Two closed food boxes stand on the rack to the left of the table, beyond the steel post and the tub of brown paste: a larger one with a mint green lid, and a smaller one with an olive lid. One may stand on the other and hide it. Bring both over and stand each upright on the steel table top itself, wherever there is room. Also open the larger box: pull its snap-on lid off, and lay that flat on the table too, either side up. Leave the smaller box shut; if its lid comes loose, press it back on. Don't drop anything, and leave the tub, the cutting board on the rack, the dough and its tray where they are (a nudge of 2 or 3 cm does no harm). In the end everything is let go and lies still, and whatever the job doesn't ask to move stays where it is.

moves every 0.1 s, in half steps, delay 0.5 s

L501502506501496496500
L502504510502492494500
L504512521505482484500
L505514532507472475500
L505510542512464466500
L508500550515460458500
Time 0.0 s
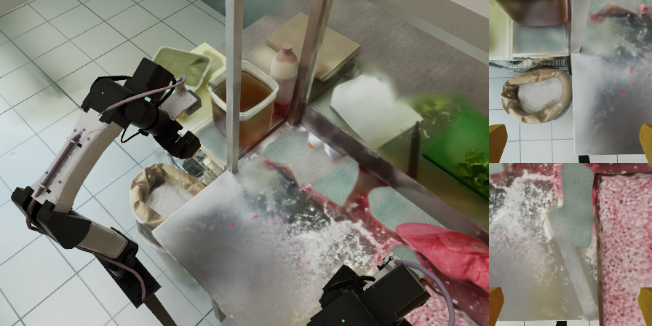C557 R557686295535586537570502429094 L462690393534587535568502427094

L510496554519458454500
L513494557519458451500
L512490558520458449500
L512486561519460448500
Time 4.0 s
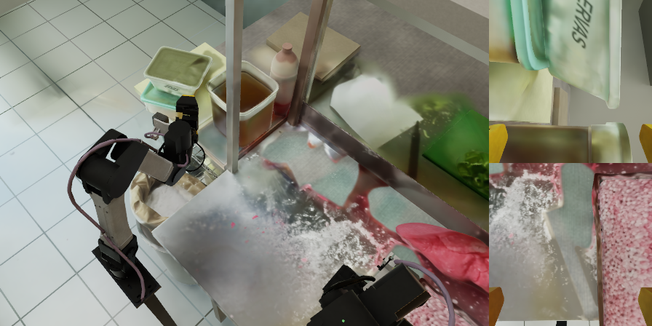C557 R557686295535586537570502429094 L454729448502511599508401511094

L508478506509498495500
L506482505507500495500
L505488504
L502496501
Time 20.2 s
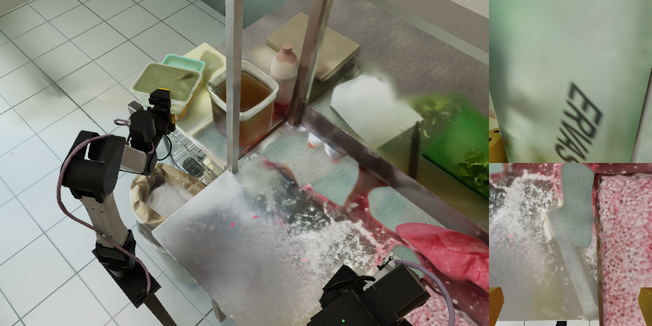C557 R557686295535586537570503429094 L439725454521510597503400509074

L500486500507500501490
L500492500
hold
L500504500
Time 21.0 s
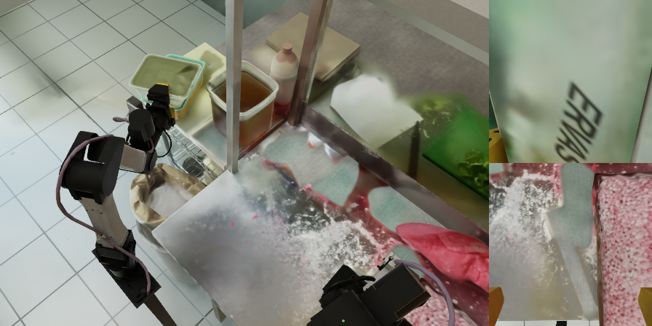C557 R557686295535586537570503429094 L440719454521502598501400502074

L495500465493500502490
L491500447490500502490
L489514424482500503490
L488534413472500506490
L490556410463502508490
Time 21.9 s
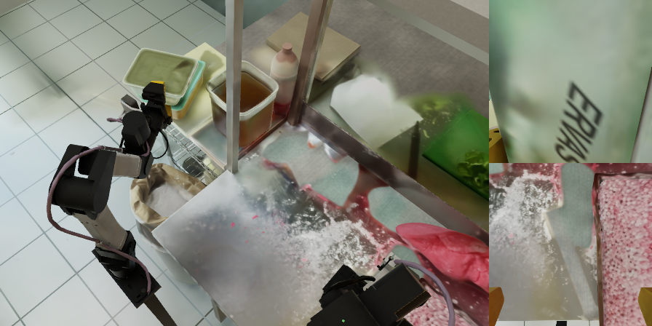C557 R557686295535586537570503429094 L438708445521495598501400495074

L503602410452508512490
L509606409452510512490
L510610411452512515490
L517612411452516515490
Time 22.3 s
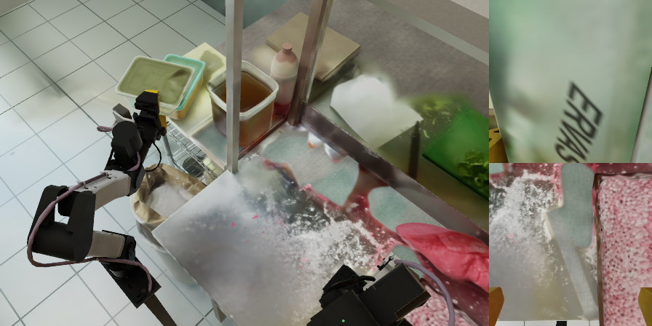C557 R557686295535586537570503429094 L438704430523499597502400499074

L519616413453516516490
L526618413453520516490
L528620414454522519490
L529620419455524521490
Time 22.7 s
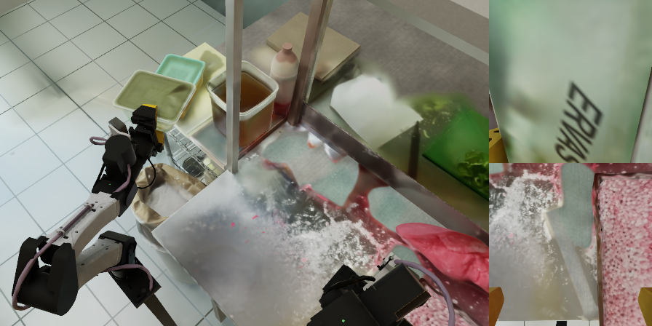C557 R557686295535586537570503429094 L440704416528505596503400504074

L531618420457524522490
L534616422460526524490
L536612424462528526490
L535608428463526527490
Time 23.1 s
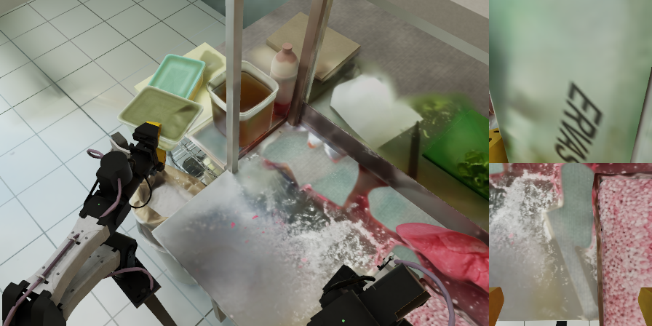C557 R557686295535586537570503429094 L445705402539510591506401509074

L534600429466526527490
L537592432469526526490
L534584435470526527490
L538574440473524527490
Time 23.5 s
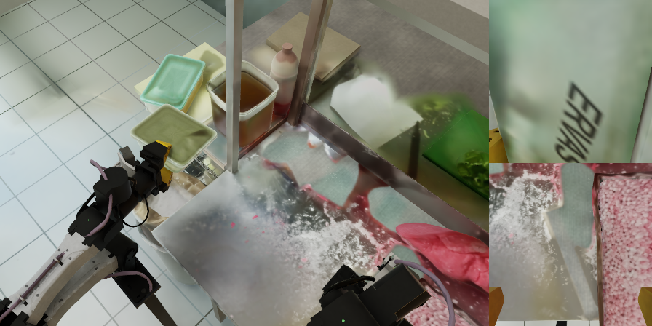C557 R557686295535586537570503429094 L452709389555516582511401512074

L539564444479522527490
L548556454480520528490
L553550460484518526490
L558540475487512523490
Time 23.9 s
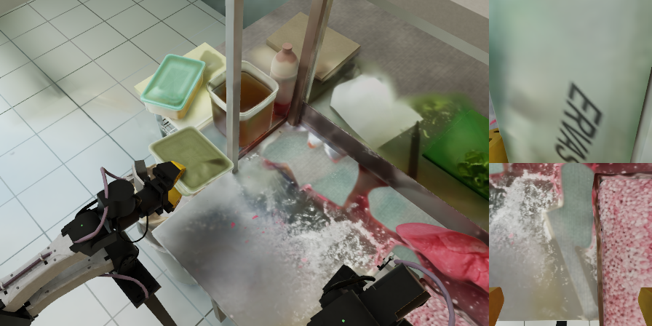C557 R557686295535586537570503429094 L462715376570524567520403514074

L568528483490508515490
L578514496492504509490
L583504508493498505490
L586500520494492501490
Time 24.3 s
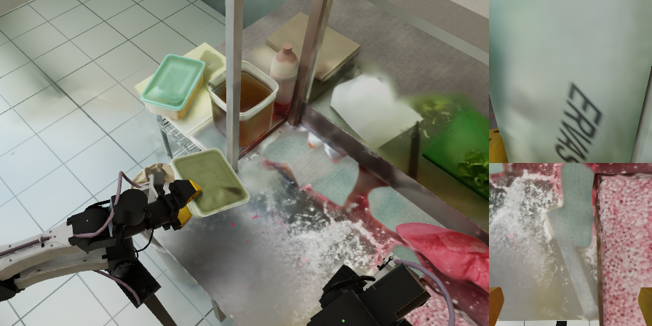C557 R557686295535586537570503429094 L471721365579536550532407516074

L586500528496488499490
L582504535497486497490
L581504542497482497490
L578510550497480497490
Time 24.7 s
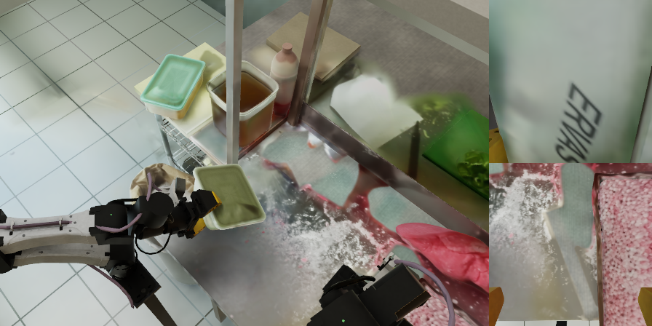C557 R557686295535586537570503429094 L483726362578545543542411516074

L573514556497478497490
L567520564498476499490
L562524573498472499490
L558528578498472499490
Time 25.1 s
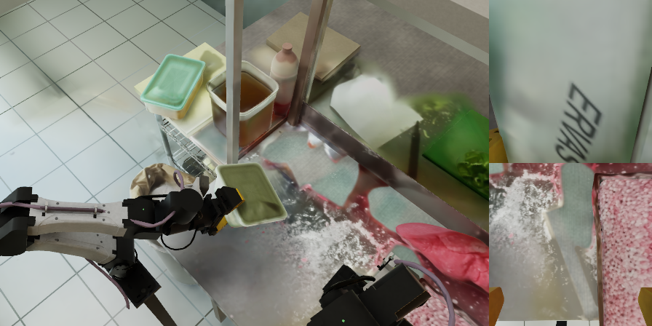C557 R557686295535586537570503429094 L497726365577546544543411517074

L555532578498474499490
L551536580500474500490
L550540581500474500490
L547544582500476500490
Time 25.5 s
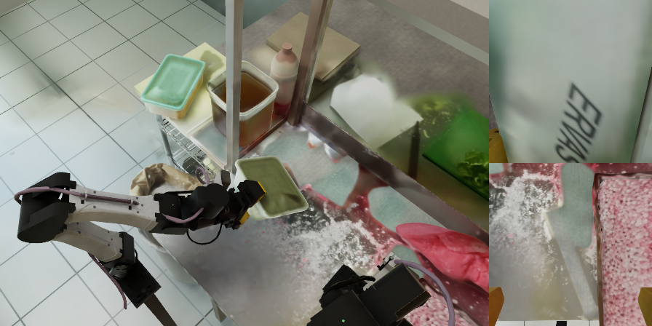C557 R557686295535586537570503429094 L510726371576544548540410520074

L545548585500476500490
L542552585499478502490
L540554584500478503490
L537560581500482503490
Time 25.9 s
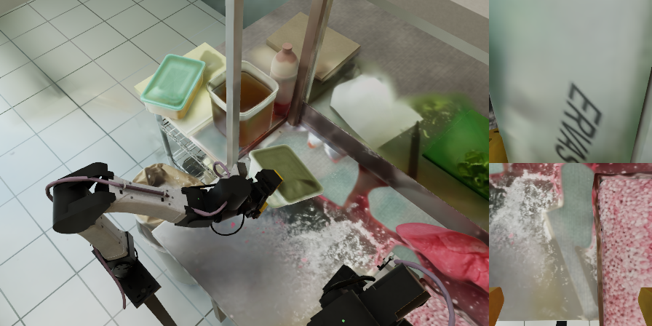C557 R557686295535586537570503429094 L521728381573541555535409521074

L534564576499482504490
L526574567498486506490
L516578557498488509490
L503572541498490509490
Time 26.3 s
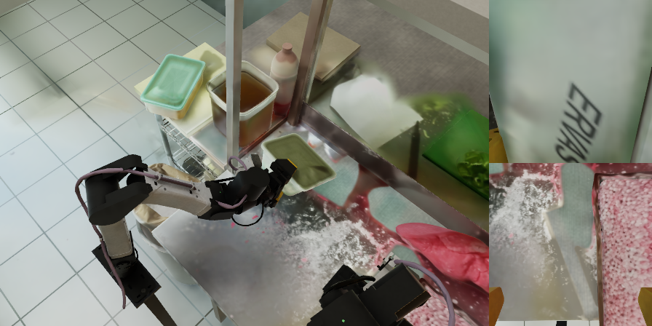C557 R557686295535586537570503429094 L529730390570538560531407522074

L498574532497492510490
L494570526497492510490
L494570526497494510490
L491564524496494512490
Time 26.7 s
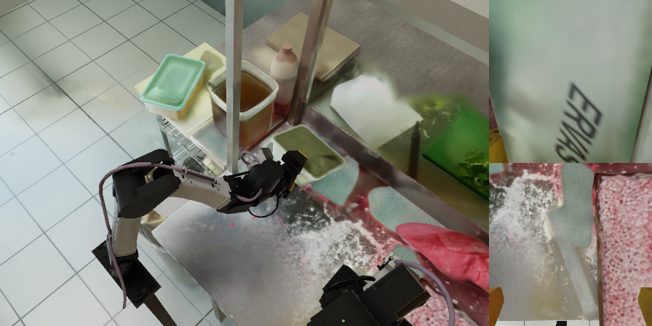C557 R557686295535586537570503429094 L537735400568534565526406522074

L487564523496494512490
L488564521496494512490
L489566520496494512490
L488568518496494512490
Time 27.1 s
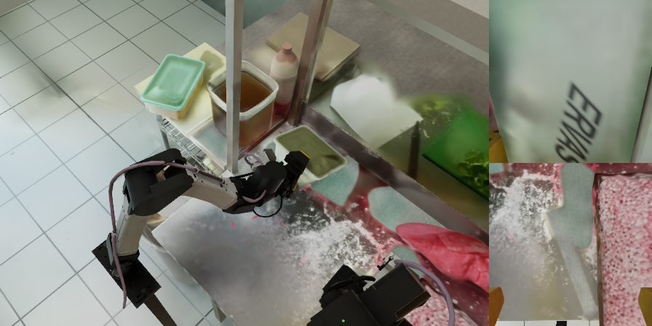C557 R557686295535586537570503429094 L539739402568533565526406522074

L488570518494494513490
L488568518494494513490
L485564519494494513490
L483560517496494512490
